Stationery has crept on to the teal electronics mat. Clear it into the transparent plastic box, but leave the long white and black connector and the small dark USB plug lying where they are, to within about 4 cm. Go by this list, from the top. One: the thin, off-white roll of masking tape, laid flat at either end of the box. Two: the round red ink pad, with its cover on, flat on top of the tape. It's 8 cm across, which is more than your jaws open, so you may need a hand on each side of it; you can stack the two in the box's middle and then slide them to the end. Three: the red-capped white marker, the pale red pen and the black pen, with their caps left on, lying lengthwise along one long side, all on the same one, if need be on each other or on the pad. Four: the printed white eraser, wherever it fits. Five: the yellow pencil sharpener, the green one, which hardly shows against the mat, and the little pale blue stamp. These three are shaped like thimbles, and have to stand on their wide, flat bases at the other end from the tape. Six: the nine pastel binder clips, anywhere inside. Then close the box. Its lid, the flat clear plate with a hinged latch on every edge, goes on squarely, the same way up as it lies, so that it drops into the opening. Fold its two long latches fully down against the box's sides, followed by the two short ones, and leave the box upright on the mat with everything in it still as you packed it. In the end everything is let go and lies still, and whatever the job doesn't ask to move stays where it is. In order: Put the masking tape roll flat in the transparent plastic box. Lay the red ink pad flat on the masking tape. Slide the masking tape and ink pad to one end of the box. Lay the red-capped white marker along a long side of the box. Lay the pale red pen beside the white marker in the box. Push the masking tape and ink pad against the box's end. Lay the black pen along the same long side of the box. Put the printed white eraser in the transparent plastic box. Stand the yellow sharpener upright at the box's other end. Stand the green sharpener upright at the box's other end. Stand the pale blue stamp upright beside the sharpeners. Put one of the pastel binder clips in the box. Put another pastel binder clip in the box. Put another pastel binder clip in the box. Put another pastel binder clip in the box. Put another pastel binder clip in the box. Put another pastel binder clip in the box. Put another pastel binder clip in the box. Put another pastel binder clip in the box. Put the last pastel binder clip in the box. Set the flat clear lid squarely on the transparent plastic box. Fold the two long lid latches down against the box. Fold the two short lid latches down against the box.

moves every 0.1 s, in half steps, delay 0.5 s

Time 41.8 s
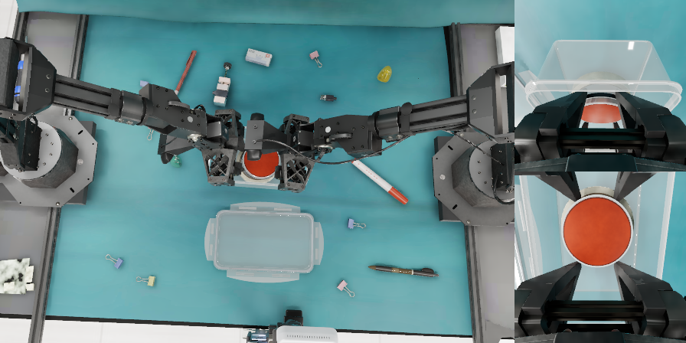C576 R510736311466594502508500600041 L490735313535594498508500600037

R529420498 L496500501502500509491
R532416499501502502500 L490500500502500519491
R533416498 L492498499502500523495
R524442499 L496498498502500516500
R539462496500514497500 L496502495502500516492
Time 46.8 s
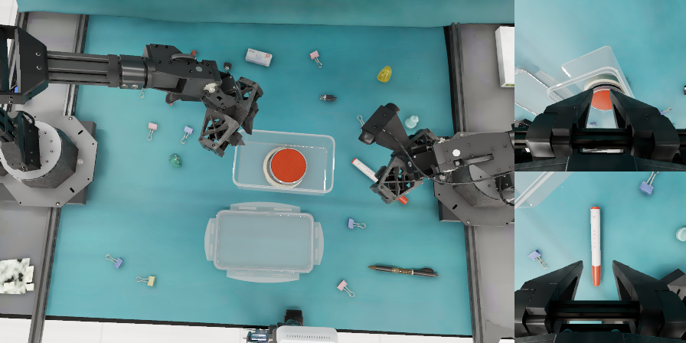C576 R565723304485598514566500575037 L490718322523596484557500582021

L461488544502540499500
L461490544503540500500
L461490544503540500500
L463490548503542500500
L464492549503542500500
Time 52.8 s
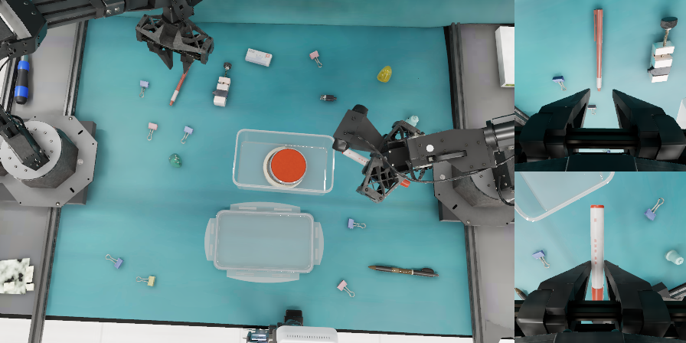C576 R555719306493599515549490587014 L455724362492598480594501465029

R423478517504488499490
R412476519506484498490
R435480513504490499490
R434476515504490499490
R422474516504488499490
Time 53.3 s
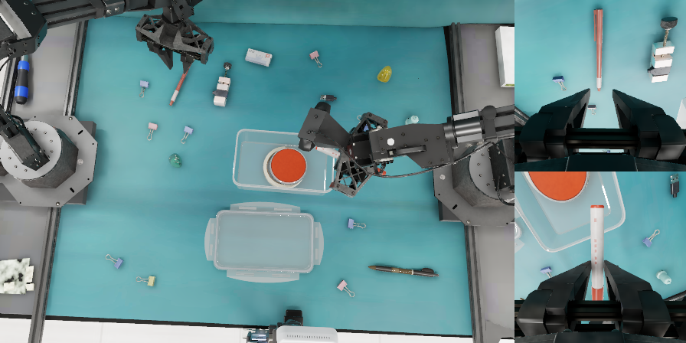C576 R541717309497598517539485591014 L455724362492598480594501465029

R413474520506486498490
R435476516504490502490
R434474515504490502490
R423472517506486501490
R411470521507484500490
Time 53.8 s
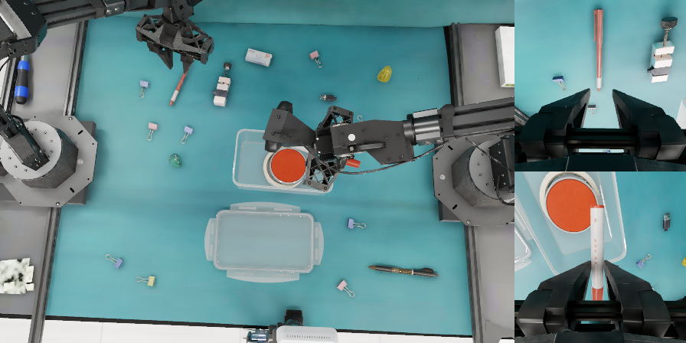C576 R528715311500598520530481594014 L455724361492598480594501465029

R436472515504490502490
R435474516505490504490
R430476517507488502490
R432474519507488502490
R440474517505492504490
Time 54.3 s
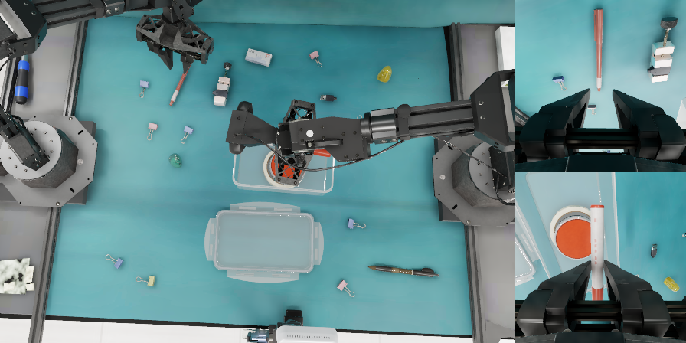C576 R513714315501597523518477596014 L455724361492598480594501465029

R454472512504494505490
R470482510502496506490
R482490506502498506490
R486494505500498507490
R488492504500498507490
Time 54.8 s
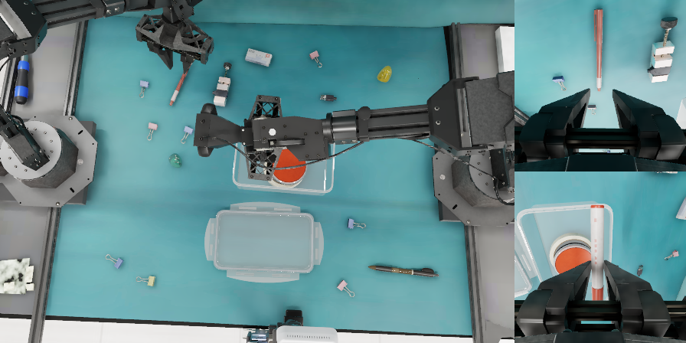C576 R500714318502596527508473596014 L455724361492598480594501465029

R491494504500500507490
R494498505
R494498505501498504490
R494494505
R495488504
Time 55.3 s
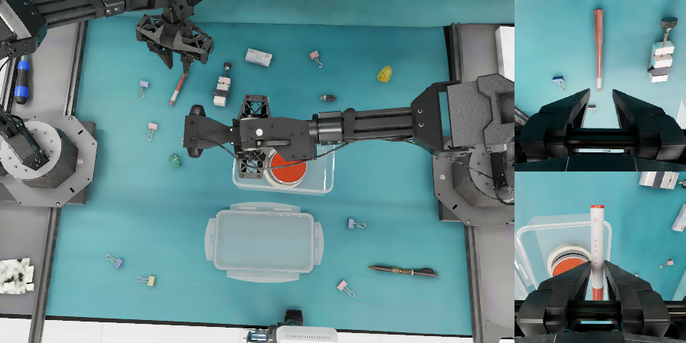C576 R497716319502596528506472596014 L455724361492598480594501465029

R494482502
R494482502
R494480502
R495480504502500506490
R494480502502500506490
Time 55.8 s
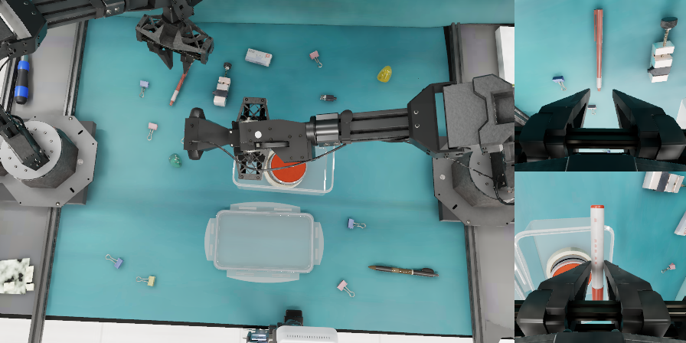C576 R497719319502596528505472596014 L455724361492598480594501465029

R494480499
R497484500
R497486500
R497492502
hold
hold
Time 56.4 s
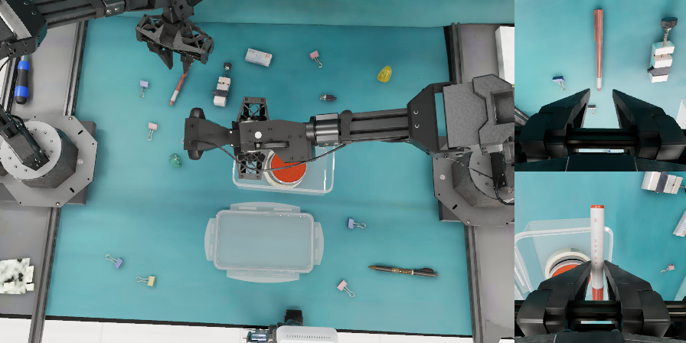C576 R497718319501596529505471596014 L455724361492598480594501465029

hold
R523502498 L499528508
R546508495 L498556517
R540510497 L496548515
R550514497 L495550506
R565520497 L496560501
R550540497 L496562498
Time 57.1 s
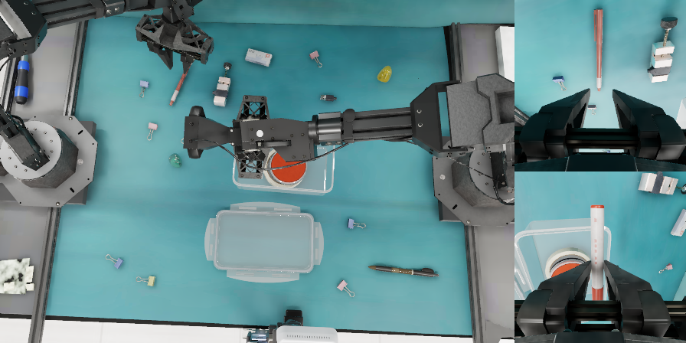C576 R497717319499596529506471596014 L455725362492598480594501465029

R525554496 L496554498
R510574497 L496530498
R509586498 L496514501
R510586497500502493490 L496506498
R511576494500500493490 L496504498
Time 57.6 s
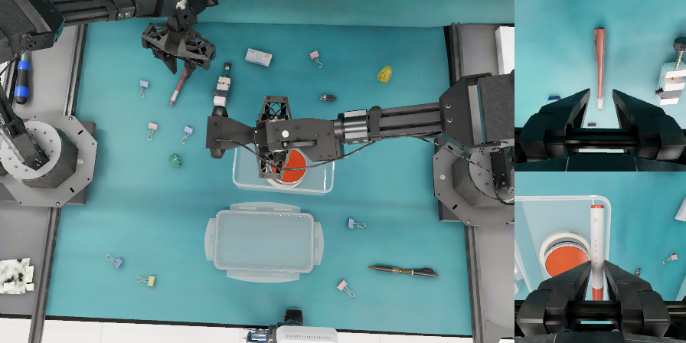C576 R508719319498596529507471596014 L455737364492598480594501465029

R510554497500500493490 L496504498
R513538498500500493490 L496502498
R514528495500500493490 L496502498
R513526498500500493490 L496502498
R513524498500500493490 L498500501500502500471
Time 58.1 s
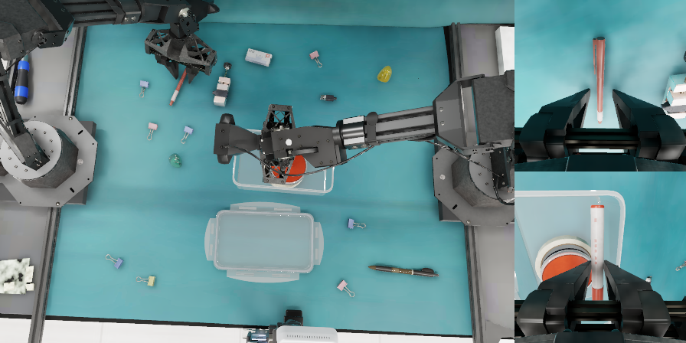C576 R508730319497596529508471595014 L455741364492598481594501465029

R513524498500500493490 L500500500500502500471
R509518498 L500500500500500500485
R509516498 L500500500500500500492
R508514497 L500500500500500500492
R508514497 L500500500500500500492
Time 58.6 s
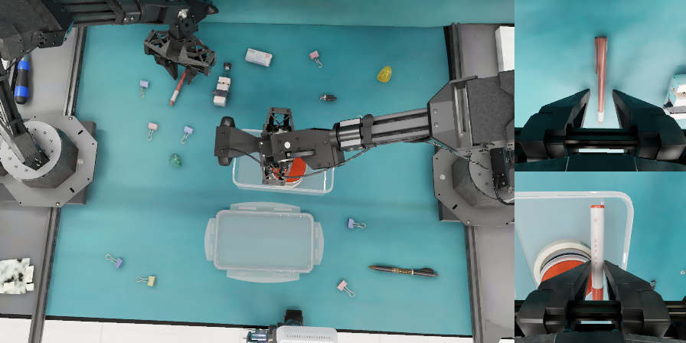C576 R508732319498596529507471596014 L454741363492598480594501465012

R508514497499500496514
R509514498499500496510
R508514497499500496507
R506510498
R504508499
R504508499
R504508499
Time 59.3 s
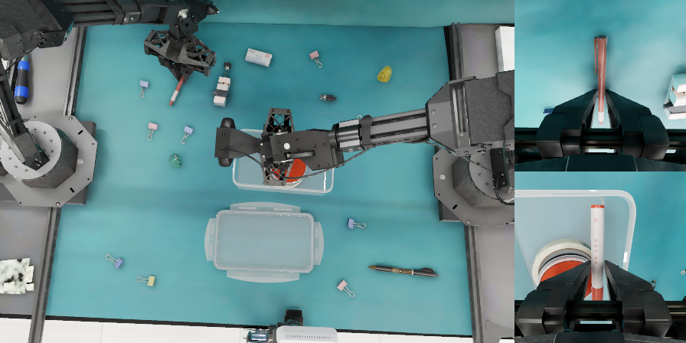C576 R508733319498596529507471595023 L454741363492598480593501465009

hold
R500470500 L510472493501506502492
R503438500 L518444484503512500492
R500412497 L539438476507522500492
R495394494497500510500 L556444468510528497492
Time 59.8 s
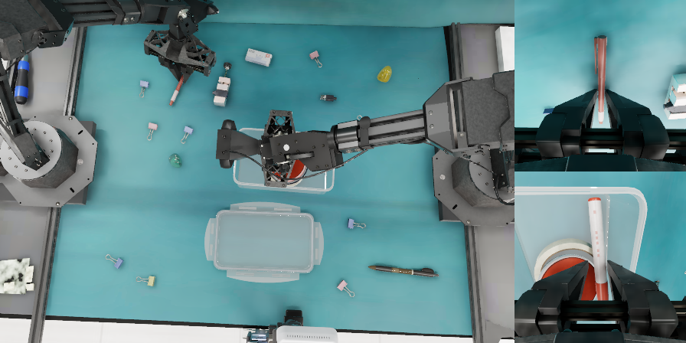C576 R509735319500596529507471596023 L454741363492598480593501465009

R494392489496500511500 L561456462512532499492
R494422492497498510500 L544466475510520497492
R514454475496498508500 L542468479509520496492
R532476456494498509500 L544466479510522497492
R547484440494498509500 L553462471510526497492
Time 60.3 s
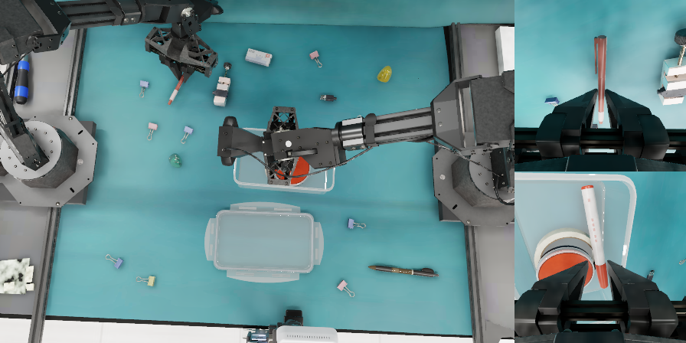C576 R512724318502596528507472596023 L458735359487598482589504454009

R536486448496498508500 L546468471509522496492
R539488449493498508500 L546470471509522496492
R545492447493498508500 L548470471509524496492
R553492441494498509500 L553466468509528496492
R537492450496498508500 L543474471508524497492
